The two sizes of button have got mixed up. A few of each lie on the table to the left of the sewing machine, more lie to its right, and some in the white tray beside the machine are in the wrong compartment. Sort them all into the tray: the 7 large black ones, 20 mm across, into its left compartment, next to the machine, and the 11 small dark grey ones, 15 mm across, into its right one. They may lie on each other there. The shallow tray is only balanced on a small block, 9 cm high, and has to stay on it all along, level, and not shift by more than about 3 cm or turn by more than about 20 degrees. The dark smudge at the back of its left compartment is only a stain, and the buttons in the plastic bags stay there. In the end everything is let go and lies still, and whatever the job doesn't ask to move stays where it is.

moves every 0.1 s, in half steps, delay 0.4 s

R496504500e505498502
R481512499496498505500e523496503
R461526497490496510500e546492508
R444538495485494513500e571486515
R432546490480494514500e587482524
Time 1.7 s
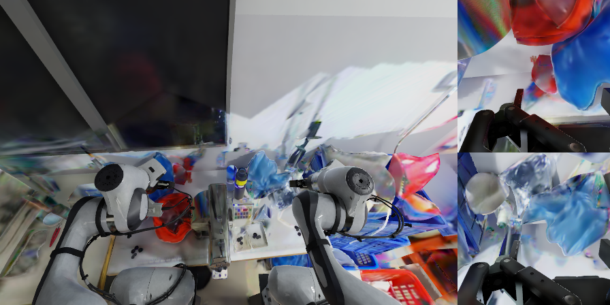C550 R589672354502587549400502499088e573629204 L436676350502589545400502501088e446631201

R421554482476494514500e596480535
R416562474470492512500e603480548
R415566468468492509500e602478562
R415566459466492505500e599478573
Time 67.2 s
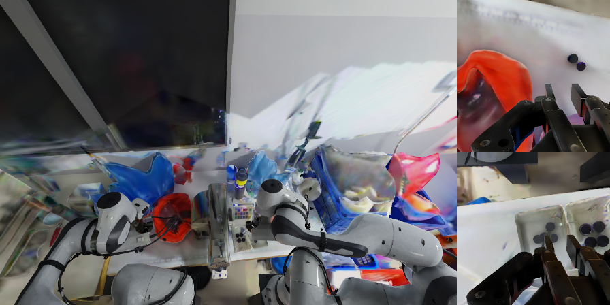C550 R546722316500599483400500498022e646643263 L406734313498600499406498467027e424642198

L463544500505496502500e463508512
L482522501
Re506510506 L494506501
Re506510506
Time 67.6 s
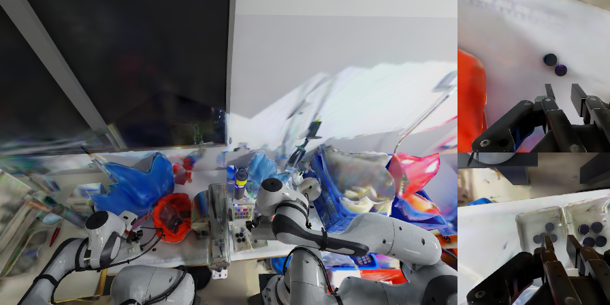C550 R545723316500598483400500498022e646644264 L393751311497600505408500461027e423638201

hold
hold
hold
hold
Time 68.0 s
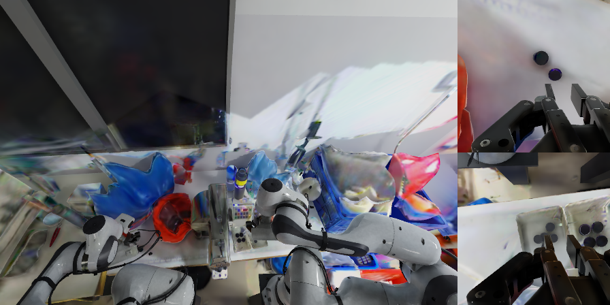C550 R545723316500598483400500498022e647645265 L391754311497600507408500460027e420639202

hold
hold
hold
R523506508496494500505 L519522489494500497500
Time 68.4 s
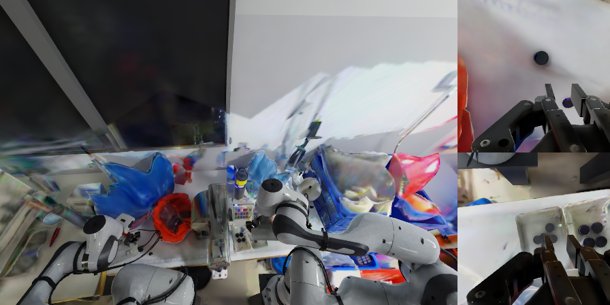C550 R545723316500598483400499498022e647646265 L391754311497600507408500460027e420639202

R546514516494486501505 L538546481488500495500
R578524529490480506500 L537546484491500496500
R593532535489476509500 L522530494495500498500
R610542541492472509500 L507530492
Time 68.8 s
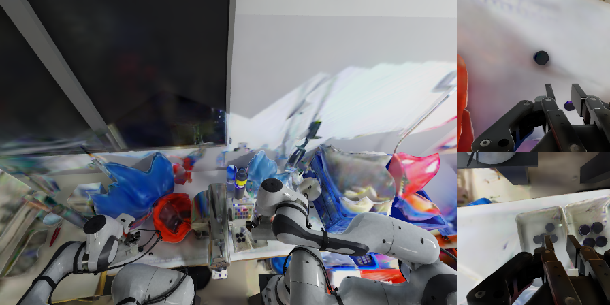C550 R546723316501598482400500496024e648647264 L392755310498600505408500460027e418638203

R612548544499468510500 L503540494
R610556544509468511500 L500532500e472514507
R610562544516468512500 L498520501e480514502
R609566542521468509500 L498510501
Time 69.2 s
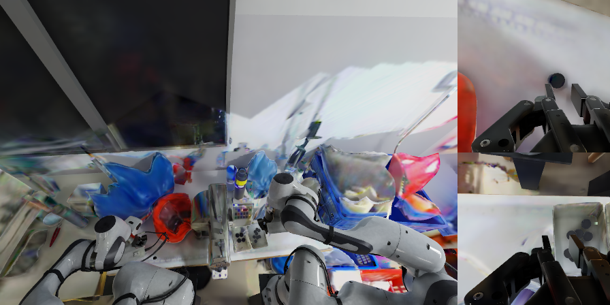C550 R565730323501597475402495479028e649653256 L398763307500600499408500460027e414636207

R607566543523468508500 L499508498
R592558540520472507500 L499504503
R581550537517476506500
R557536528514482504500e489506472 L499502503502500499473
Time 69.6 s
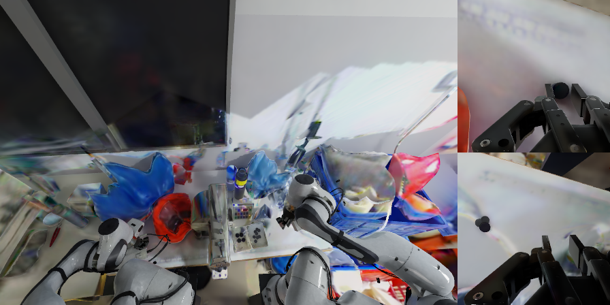C550 R589741333500599484411493456028e650663242 L398768307500600499408500460027e410637209

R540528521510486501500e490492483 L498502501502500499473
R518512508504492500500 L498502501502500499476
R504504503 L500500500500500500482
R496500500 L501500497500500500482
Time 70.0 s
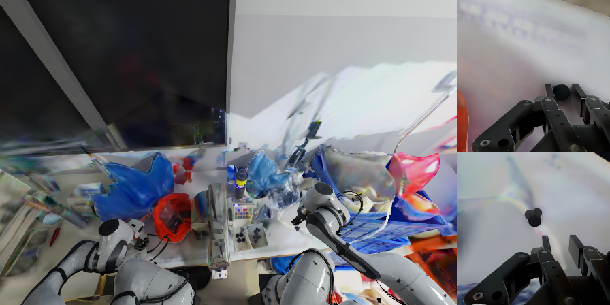C550 R607752341498600497420496440028e648669231 L398768307500600500408500460024e410638209

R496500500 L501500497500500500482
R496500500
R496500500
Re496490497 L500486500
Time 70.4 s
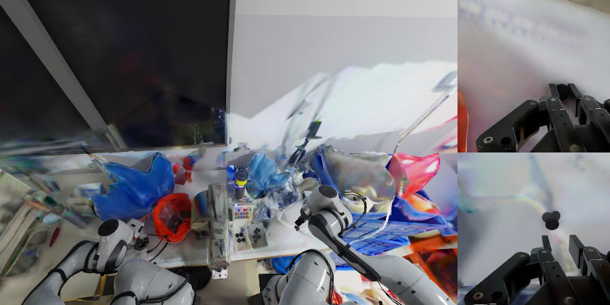C550 R609753342499600498422498438028e647668230 L398768307500600500408500460018e410638209

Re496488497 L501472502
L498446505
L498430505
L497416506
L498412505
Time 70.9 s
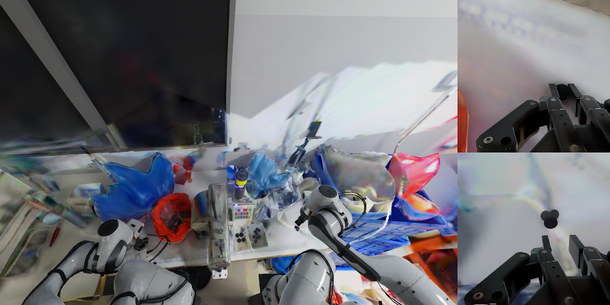C550 R609753342498600499422498437028e647668230 L398766307500600500408500460018e412638207

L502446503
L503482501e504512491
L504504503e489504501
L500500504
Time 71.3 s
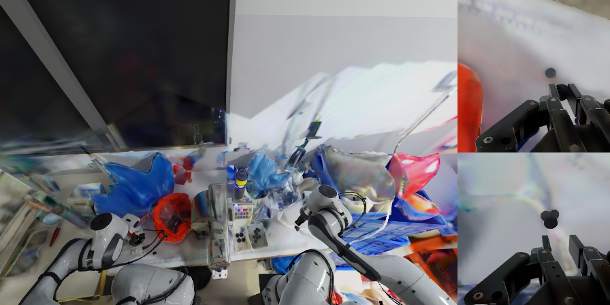C550 R609753342498600498422498437028e647667230 L397750309500600501408500460018e421638202

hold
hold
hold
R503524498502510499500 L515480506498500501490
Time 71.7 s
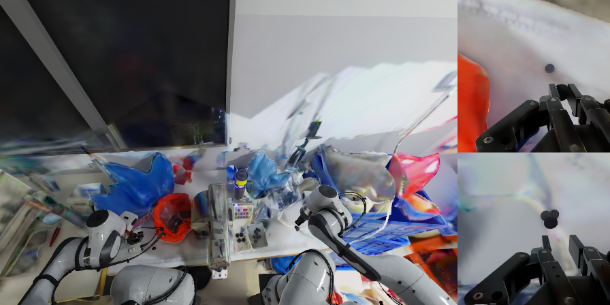C550 R609753342498600498422498437028e647667230 L397748308500600500408500460018e424640199

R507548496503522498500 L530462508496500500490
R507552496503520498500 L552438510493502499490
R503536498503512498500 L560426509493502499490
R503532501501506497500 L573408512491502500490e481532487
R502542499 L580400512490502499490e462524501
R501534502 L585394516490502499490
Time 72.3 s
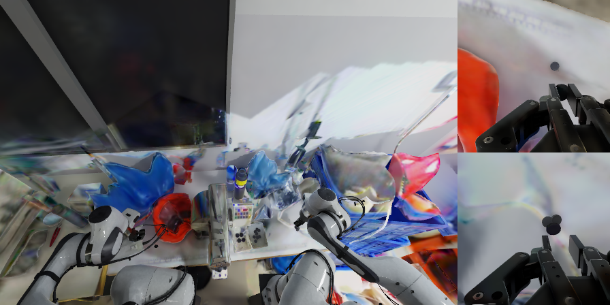C550 R610760341499600500416499446028e647668230 L402742310500600498408499461018e423641198

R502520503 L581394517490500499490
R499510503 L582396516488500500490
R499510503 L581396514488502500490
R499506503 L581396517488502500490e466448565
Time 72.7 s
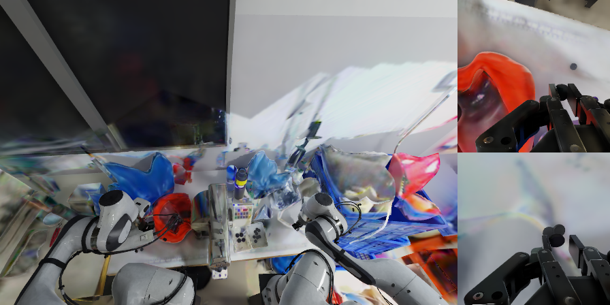C550 R610767340500600500414500448028e647669230 L418722313500600493407498462018e419644199

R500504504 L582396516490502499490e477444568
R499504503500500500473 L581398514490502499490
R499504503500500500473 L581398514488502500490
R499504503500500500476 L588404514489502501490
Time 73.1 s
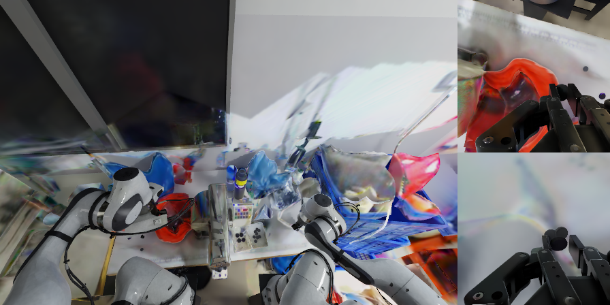C550 R610768340500600500414500448028e648670230 L435701317500599486407495463018e412636209

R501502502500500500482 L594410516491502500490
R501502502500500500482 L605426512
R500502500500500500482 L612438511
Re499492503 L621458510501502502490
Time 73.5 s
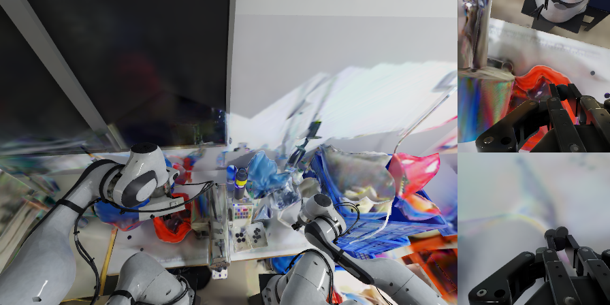C550 R610768340500600500414500448019e648670231 L453680320500598479407493465018e411625223

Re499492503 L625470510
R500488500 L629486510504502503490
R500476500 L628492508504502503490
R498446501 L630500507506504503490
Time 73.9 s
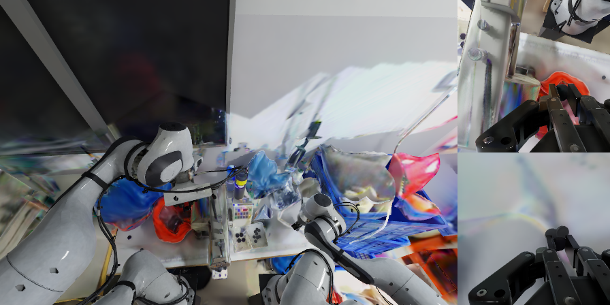C550 R610768341500600500414500448019e648670231 L476667322499598478406492467018e417615235

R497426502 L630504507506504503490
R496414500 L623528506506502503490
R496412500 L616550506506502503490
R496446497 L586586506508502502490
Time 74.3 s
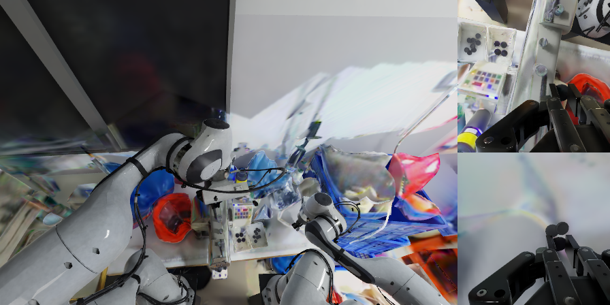C550 R610763342500600501414500449019e647668231 L503665323496598482405491469018e427608246

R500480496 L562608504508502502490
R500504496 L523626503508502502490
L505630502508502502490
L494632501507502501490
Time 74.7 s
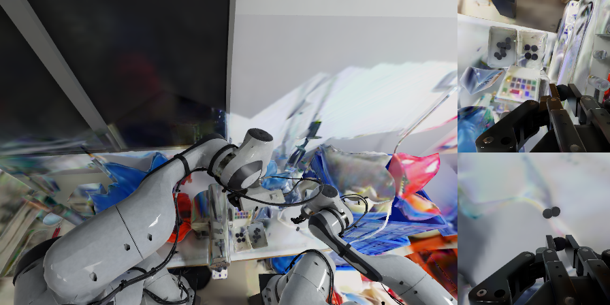C550 R609748343500600500414501449019e646664229 L526675324493599487405490470018e438604254

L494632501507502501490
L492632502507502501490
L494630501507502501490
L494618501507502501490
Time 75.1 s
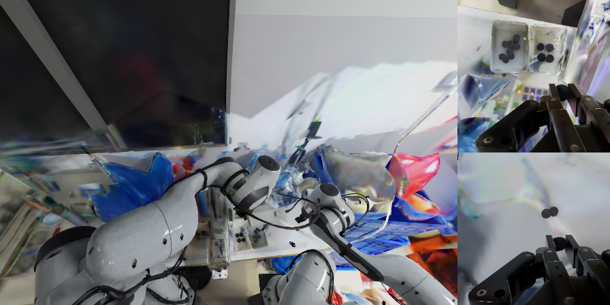C550 R609748342500600500414500448019e646664229 L529702324491599492405490471018e444603258

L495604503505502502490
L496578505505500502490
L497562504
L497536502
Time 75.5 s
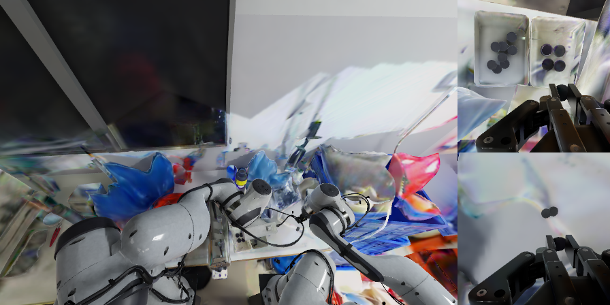C550 R609748342500600500414500448019e645664229 L527728324490599497404490472018e451602263

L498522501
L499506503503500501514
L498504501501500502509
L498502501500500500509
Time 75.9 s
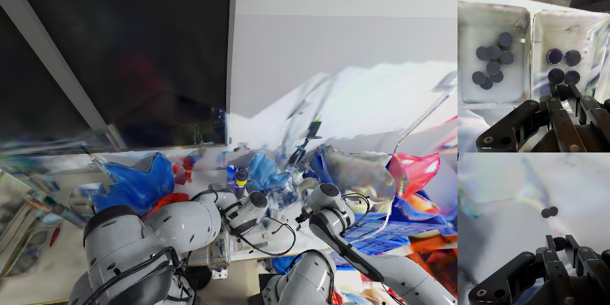C550 R609748342500600500414500448019e645664229 L526742324490599499404490472018e458603268

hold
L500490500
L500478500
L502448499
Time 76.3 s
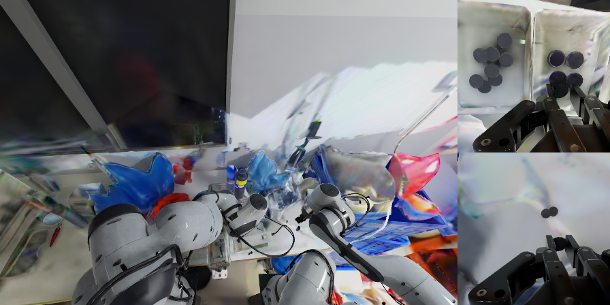C550 R609748342500600500414500448019e645664229 L526742324489599500405490472028e458603268

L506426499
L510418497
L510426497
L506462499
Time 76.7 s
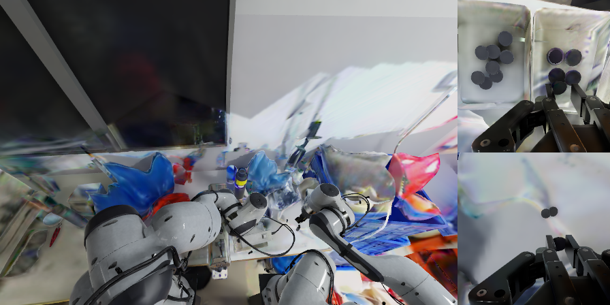C550 R609748342500600500414500448019e645664229 L526738324490599500404490472026e456603266

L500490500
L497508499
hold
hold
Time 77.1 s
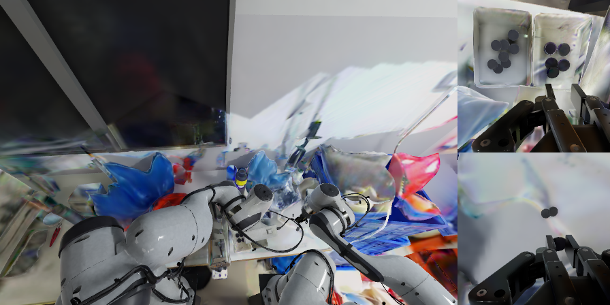C550 R609748342500600500414500448019e645664229 L528723324490599500404490472026e450602261

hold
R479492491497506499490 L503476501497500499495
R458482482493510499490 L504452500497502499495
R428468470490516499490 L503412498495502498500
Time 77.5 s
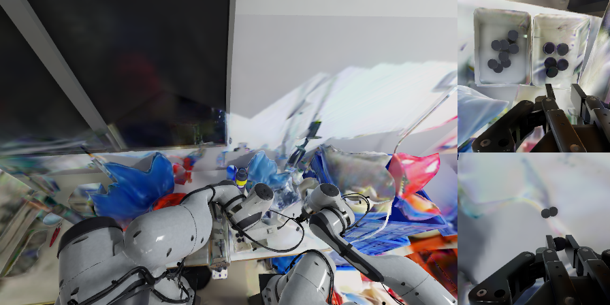C550 R609748342500600500414500448019e645664229 L528724324490599500404490472026e449602261

R416462465487520498490 L503394496493502499500
R398454457485524497490 L503378498490502499500
R389450455484526495490 L506374499490500499500
R381452457484526495490 L497372499489502497500
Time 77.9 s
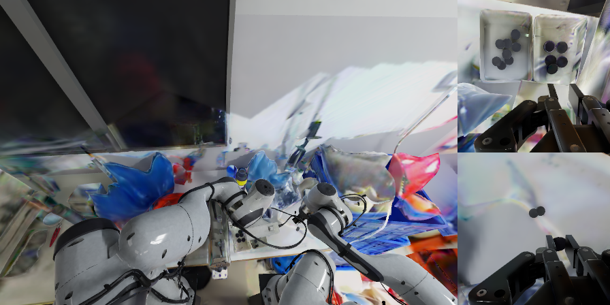C550 R601745338499600496411497455019e646662231 L529715324491600498404491473021e447602259

R380458458486526496490 L487370498490502499500
R375472465491524500490 L455382498489502497500
R370484473497522504490 L431394495489502497500
R366500479501520506490 L396432494490502494500
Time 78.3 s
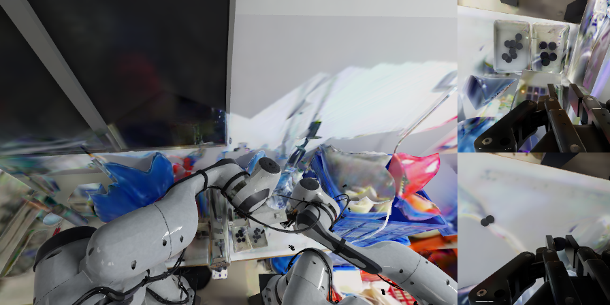C550 R578735329499599485404495472019e648656242 L530689325493599492404491475021e441603256

R365506484505520509490 L381456493490502494500
R379518490505518509490 L372486492491502496500
R396528490502514508490 L368496494494504497500
R434542496500510504490 L370506493495504498500
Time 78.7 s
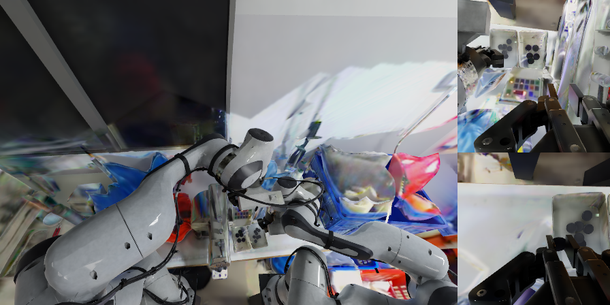C550 R552731322494598482401492488019e647648259 L517667324496599485403492477021e434605251

R458548499502506503490 L370510493494502497500
R486538503 L372524492
R495524503 L373538491498502497500
R502510503502502499514 L384558485502504499500
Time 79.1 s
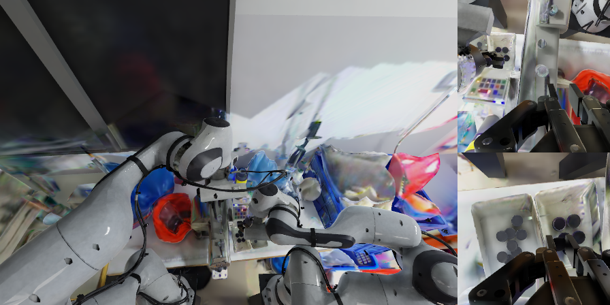C550 R530736319487598485401487498019e643640275 L490665323498598479402494479021e422611242

R499506503502500499509 L389570487503502498500
R498504501500500500509e505508509 L403586486506502499500
Re506512510 L410596487508502498500
R499490503 L418604484510502501500
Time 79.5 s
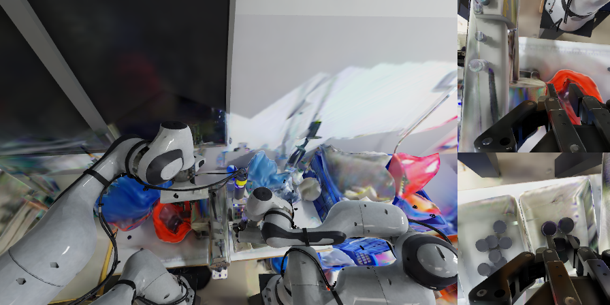C550 R529741320486598486401486499019e640637281 L464672321500597476402496481021e413619231

R499478503 L422606484510502501500
R504448500 L424608483510502501500e490574434
R511428499 L422608484511502499500e500574436
R515418498 L423606486511502499500
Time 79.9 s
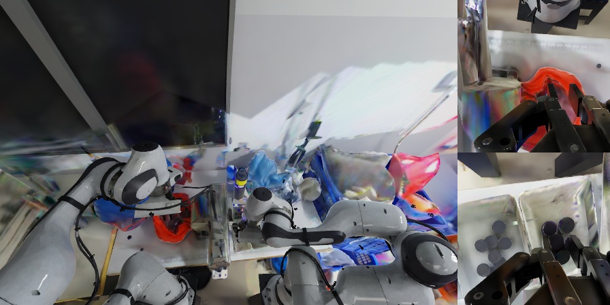C550 R528741320486598486401485499027e641638281 L445691318501598481402497482021e407631218

R513426499 L422606484512502500500
R504458500 L422608484510502501500
R502488499 L425608485510502501500
R499506498e504512511 L424608488509502500500e529530470
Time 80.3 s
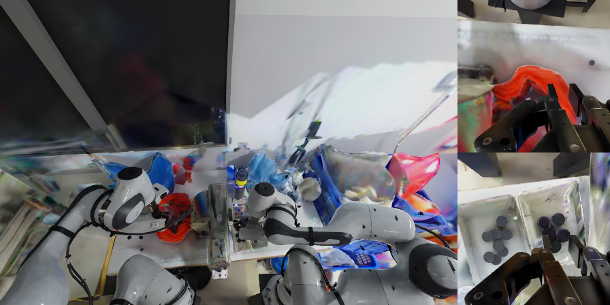C550 R530728320486598486401485499027e644642277 L429712315501599487402499483021e408644206

Re505514513 L422608489510502501500e519520480
L431598488509502500500
L440586491507502501500
L454560492505502502500
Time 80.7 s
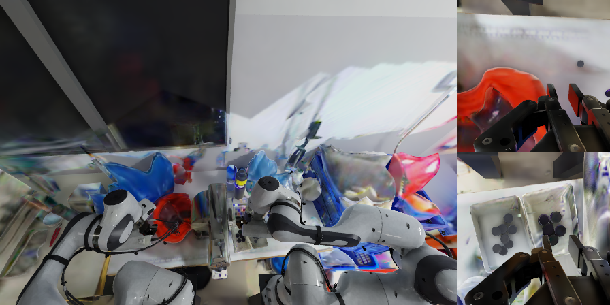C550 R531722320486598486401486499027e646645275 L413734311500600494401499484021e416651197

L467546498
L486520499
L494508501e495506498
hold
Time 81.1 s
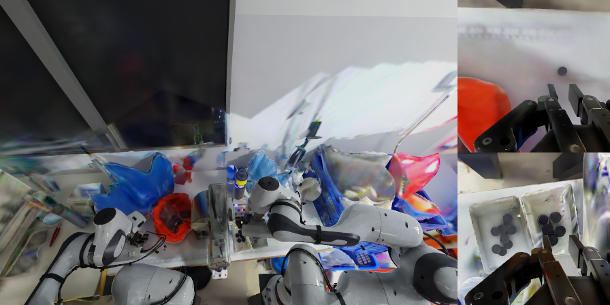C550 R531722320486598486401486499027e647646276 L401751308500600499401500485021e418653195

hold
hold
hold
hold
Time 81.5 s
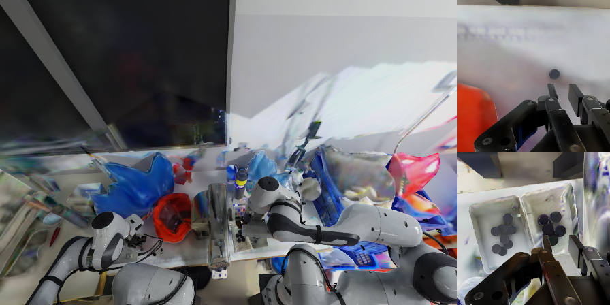C550 R530723320486598486401486499027e647646276 L399754308500600500401500485021e416653195

hold
hold
hold
hold
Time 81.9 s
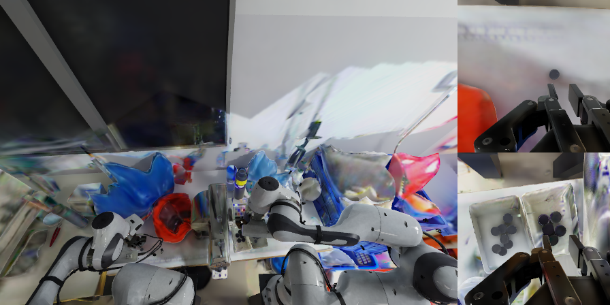C550 R531723320486598486401486499027e647646276 L399754308500600500401500485021e416653195

R522502502498504497495 L499534498
R545506502497506495495 L500570496
R577510507493510492500 L502574499
R595516506491514492500 L499552503
R612518508490514490500 L496526500
R617518508489514488500 L499518498
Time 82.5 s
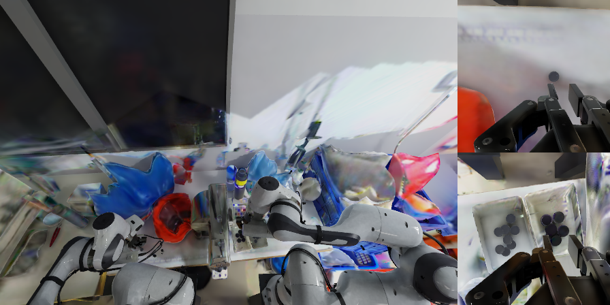C550 R534723320488598485401488502022e647648272 L399760307500600499401500485021e414654196

R621520510489516488500 L499508498
R617520512490518487500 L500506500
R613530517498522488500
R611538522502524487500
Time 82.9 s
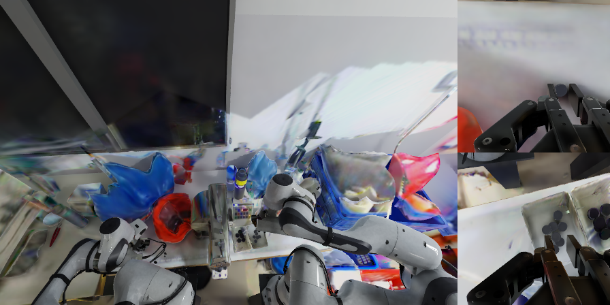C550 R557727322494597478401497514022e649651258 L399768308500600499401500485021e408655199

R605554531510528490500 L499500498502500499478
R598560539516532491500 L499500498502500499478
R591566543522536494500 L499500498500500500481
R590568541523538496500 L502500499500500500486
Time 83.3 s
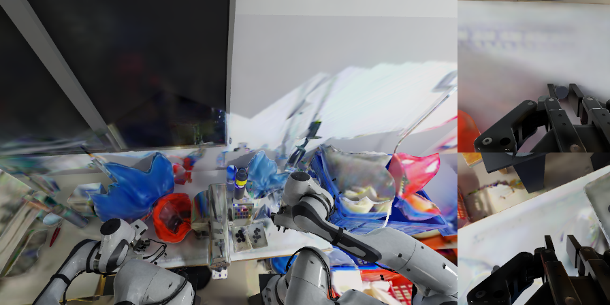C550 R581732325499597475405507530022e647652244 L399769308500600499401500485021e408655199

R582562536521534497500 L502500499500500500486
R572554533519528496500 L500500500500500500486
R550538527512520498500
R536528519509516500500
